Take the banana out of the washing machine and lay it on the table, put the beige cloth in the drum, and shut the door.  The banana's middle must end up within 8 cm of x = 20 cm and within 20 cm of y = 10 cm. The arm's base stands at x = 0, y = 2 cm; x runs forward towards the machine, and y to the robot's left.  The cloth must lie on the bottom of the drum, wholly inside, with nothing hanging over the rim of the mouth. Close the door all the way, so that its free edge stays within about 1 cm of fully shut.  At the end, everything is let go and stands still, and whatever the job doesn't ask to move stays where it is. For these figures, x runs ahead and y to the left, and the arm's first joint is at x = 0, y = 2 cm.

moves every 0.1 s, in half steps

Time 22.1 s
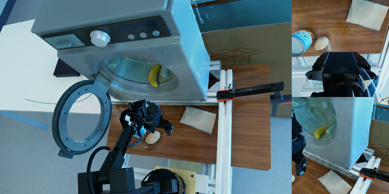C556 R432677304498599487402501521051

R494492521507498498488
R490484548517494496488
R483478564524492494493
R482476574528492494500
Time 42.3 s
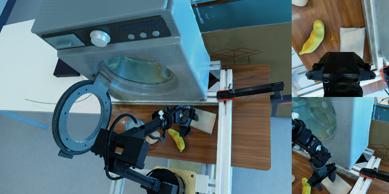C556 R454695310505599510456511411040

R504514506
R503512508
R504512506
R504512506
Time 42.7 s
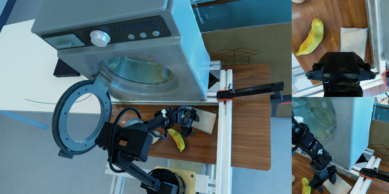C556 R455698311505599510458511410040

R502512505
R502510505
R502504505
R502500505
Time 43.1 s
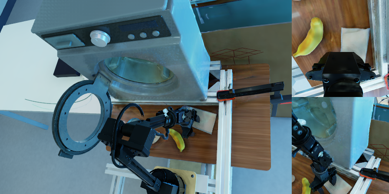C556 R455699311505599510459511410040

R502498507
R502500505
R504498506
R502498505
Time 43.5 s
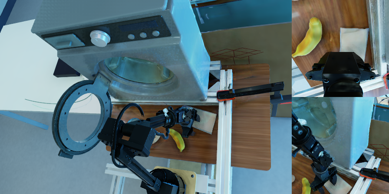C556 R455699311506599510458512410040

hold
hold
hold
R499506502
R500510504
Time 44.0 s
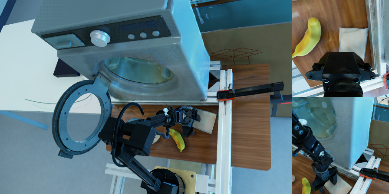C556 R455700311506599510458512410040

R500512504
R500512506
R499512504
R499510502
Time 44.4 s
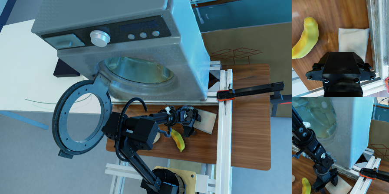C556 R455702312506599510458511410040

R499512502
R499514502
R498510499
R500500500
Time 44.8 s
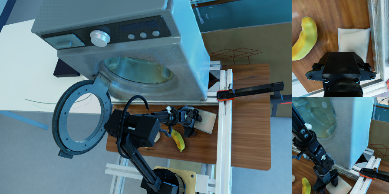C556 R455703312506599510457512410040

hold
R500500500
R498498499
hold
R500498500500500500460
R500498500500500500460
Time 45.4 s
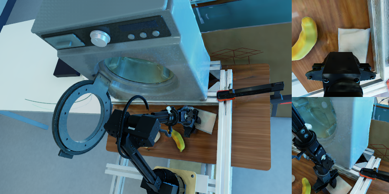C556 R455703312506599510457512410017

R501498498500500500475
R499500497500500500492
R500500500500500500492
R500500500500500500492
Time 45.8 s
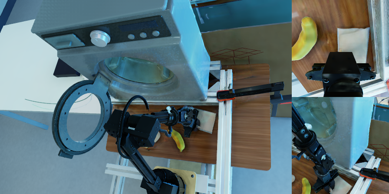C556 R455703312506599510457512410009

hold
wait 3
R499472504503494499492
R498446506507486498492
R498410510514480497492
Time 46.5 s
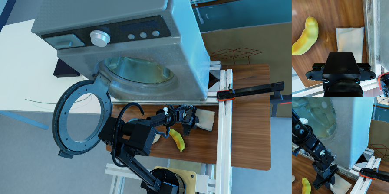C556 R455697314506599514465515408009

R499390513517476496492
R488388519519476495492
R479396520521480495492
R457406528525484497492
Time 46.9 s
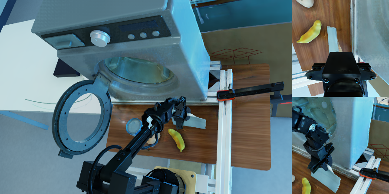C556 R453676316506596527479528406009

R436416533526488499492
R416426534527494502492
R408432537530498501492
R405434536530496501492
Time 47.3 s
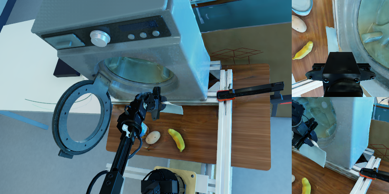C556 R437662324505589545479545413009

R405434536529496503492
R415442531525494501492
R426452525521494502492
R459474512511498500492
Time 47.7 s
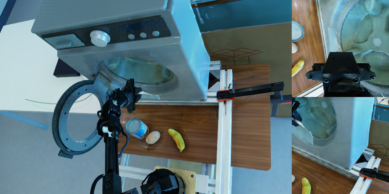C556 R422651330503580560479559422009

R484492502
hold
hold
hold
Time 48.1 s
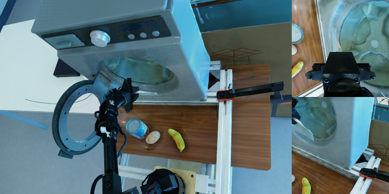C556 R421650330503580560479560422009

hold
hold
R502500522506498500492
R505500547513500501492
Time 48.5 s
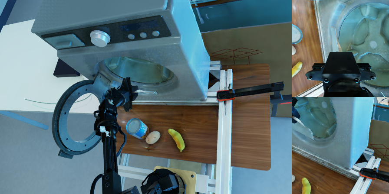C556 R421650332503578562481562424009

R508500568515502499492
R514502574515504499492
R512502573517504500492
R513504572517502500492
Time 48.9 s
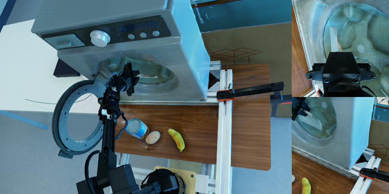C556 R422649345504571570480569431009

R514506574514502501492
R514504570513504501492
R510524562504502501492
R507542559494500504492
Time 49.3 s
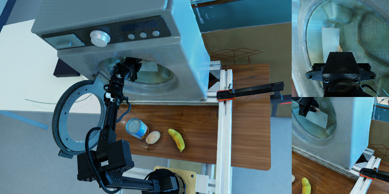C556 R423652360505566575479574436009

R511534539494500504492
R505542510488498504492
R496556494480496507492
R496554494483498506492
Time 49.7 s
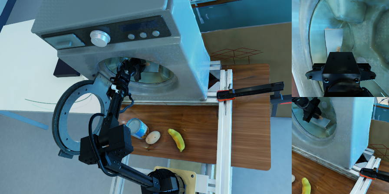C556 R422661362500574568478566428009

R499546491483500504492
R501540486484498502492
R501536486484498502492
R503530486487500501492
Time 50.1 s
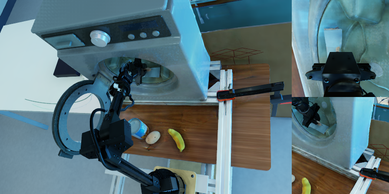C556 R420667360497579562478560423009

R506524490489500502492
R504520491491500501492
R505520491491500501492
R506520490491500501492
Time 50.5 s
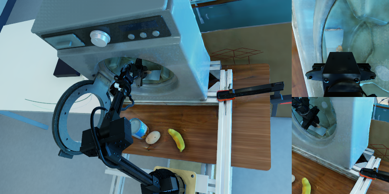C556 R420669359495581558478556420009

R506520490491500501492
R506520490489500500492
R508518490491502501492
R507514492
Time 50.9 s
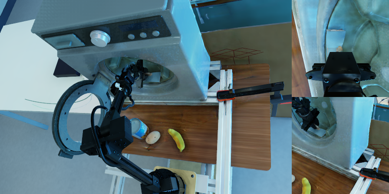C556 R419671358495583555477553418009

R508510495
R508510495
R508510495
R508510497
R503508497
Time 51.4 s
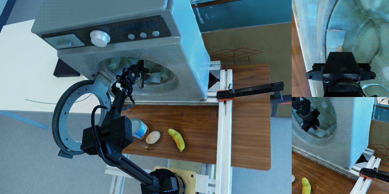C556 R420672358495584554477552418009

R501506496
hold
hold
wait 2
R502500501500500500516
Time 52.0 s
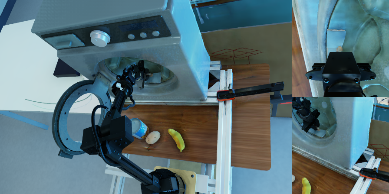C556 R420672358495584554478552417011

R500500500500500500516
R500502500500500500511
R501496503
R501496503
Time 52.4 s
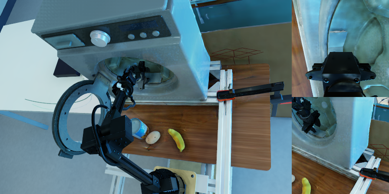C556 R420673357495585553478551417023

hold
R498474495
R497452490
R492454465495500496500
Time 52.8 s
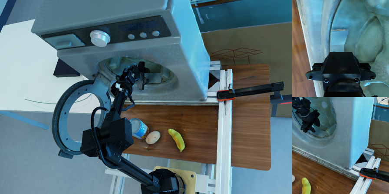C556 R421670355496586550477548415023

R485454445494498493500
R484466449492498493500
R479474444491496495500
R480476436490498492500
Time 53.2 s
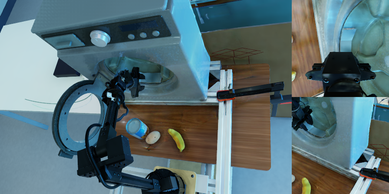C556 R419664343501590544479543412023

R480474430488498491500
R483482455493496495500
R483480457495498496500
R478476442489500496500
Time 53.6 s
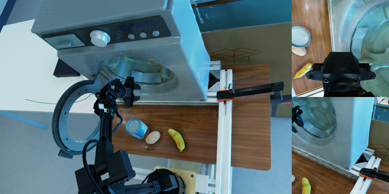C556 R416661332504593536481536409023

R470466435491498496500
R482478463
R477476465496500500500
R469468452491504501500
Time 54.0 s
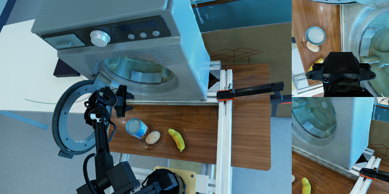C556 R413657322507595529481530406023

R459458445492502503500
R470472467
R462462459495502507500
R446444436490508509500
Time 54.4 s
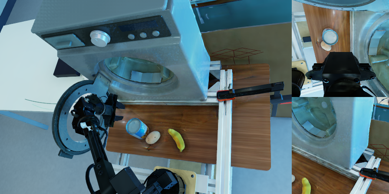C556 R406650313507597521477522405023

R430430426491506512500
R433432424489506511500
R433434424489506511500
R434434423489504513500
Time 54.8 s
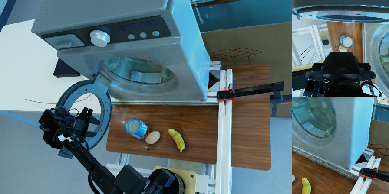C556 R393637297501599512469512406023

R435436423487504512500
R439436425487506510500
R447446437490504509500
R454460448492502505500
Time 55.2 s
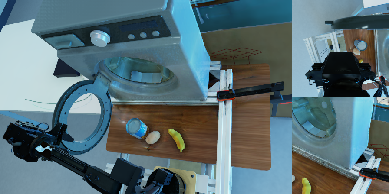C556 R382625284494600505464502407023

R476478469
R490492487
R498498495
R498498495
R498498495
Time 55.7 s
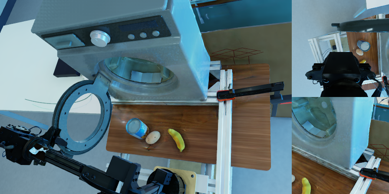C556 R380623282493600503464501407023

R498498495
R497498497
hold
hold
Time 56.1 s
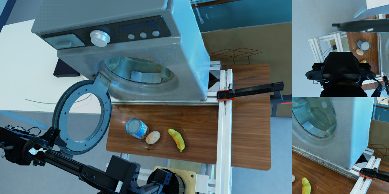C556 R380623281493600503464501407023

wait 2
R476498506
R452496513499500497500
R437498518498500495500
R434498521498500495500
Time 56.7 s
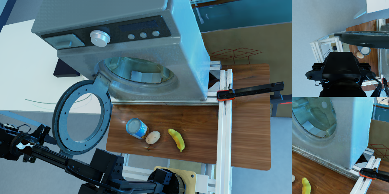C556 R370622284495600502464500407023

R431496523498500495500
R456498515
R456504515500500496500
R444506521498500493500
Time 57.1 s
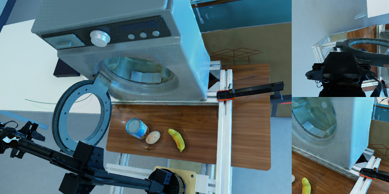C556 R359621287499600500464500407023

R449508521
R473536520498502493500
R488556521497502490500
R495540517498500493500
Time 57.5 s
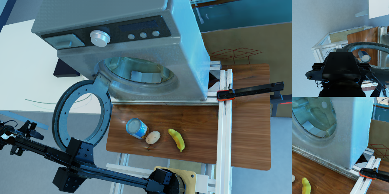C556 R353628289505600498464500407023

R501550520497500490500
R507562522497500492500
R508556523498500493500
R523546518499500491500
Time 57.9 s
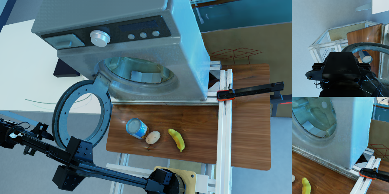C556 R354639291512599495464499407023

R532542512498496493500
R546528503498492493500
R556506498500490494500
R565496493503484497500
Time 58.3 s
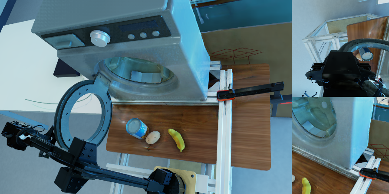C556 R363645289520598493470499405023

R571498489503478497500
R554498493503482499500
R555496496503480499500
R566500496503474499500
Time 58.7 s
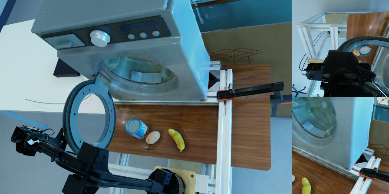C556 R375645286524597496486499401023

R564498495505476498500
R565496499505478498500
R569500503504474500500
R564500506504478500500
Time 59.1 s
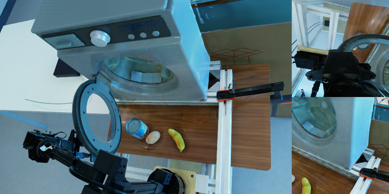C556 R387645285527596501502500400023

R567498511505478498500
R571500515505474498500
R564500517506478500500
R563500520506478500500
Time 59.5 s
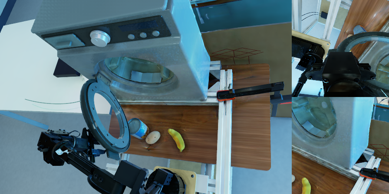C556 R400644286528596507520502402023

R570500525507474498500
R563500525507480498500
R561500530506480500500
R565500536506474500500
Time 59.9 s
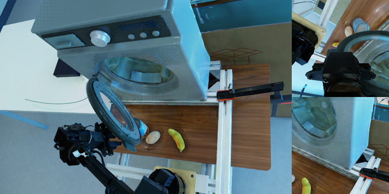C556 R413644291527595515541503409023

R560500532509480499500
R557500535509480499500
R561500543509476499500
R555498541509482499500
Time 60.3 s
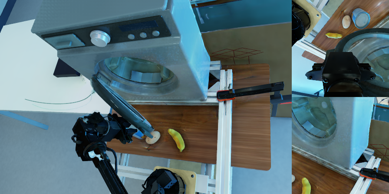C556 R424645299524594523556506418023

R552500542509480499500
R555500551509476499500
R549500545508482501500
R544500547508482501500
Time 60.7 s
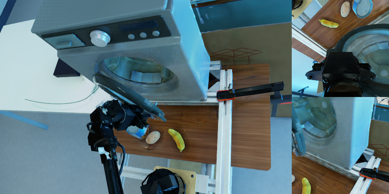C556 R433644307520593530569509428023

R544498558509476499500
R542500553507480498500
R533500547506486500500
R526498542506486500500
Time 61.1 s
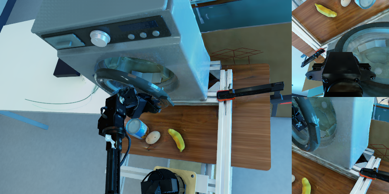C556 R440645317513592536580512442023

R522498538506488500500
R520498531506490500500
R518498526504492500500
R513498516
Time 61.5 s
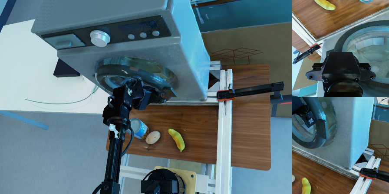C556 R442645322510592538584513448023

R511496515504496500500
R511498517504494500500
R514498518505496498500
R512498518505496498500
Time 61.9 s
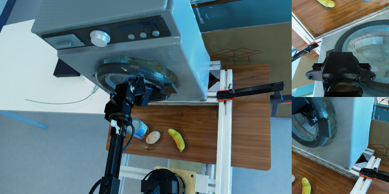C556 R443645325508592539586514451023

R512498518504494500500
R513498516504494500500
R513496511
R509496505
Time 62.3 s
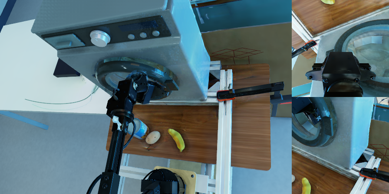C556 R443645326506591540587514454023

R507498503
R509498504
R509498504
R507496505
R506498502
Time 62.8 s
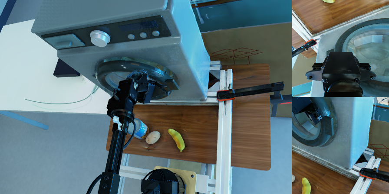C556 R444645327507591541587515454023

hold
hold
hold
hold
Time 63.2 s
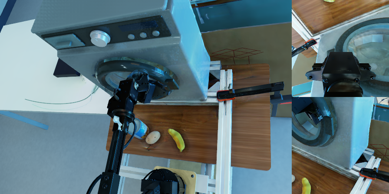C556 R444645327507591541587515454023

R497488486500500500527
R495476470500502500527
R493468458500500500515
R490462449
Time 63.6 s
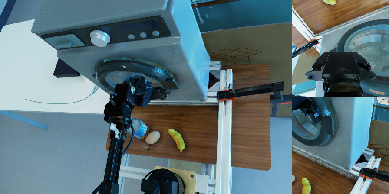C556 R444640322507590542587515453050

R491470458
R492478467
R493490480
R493496491
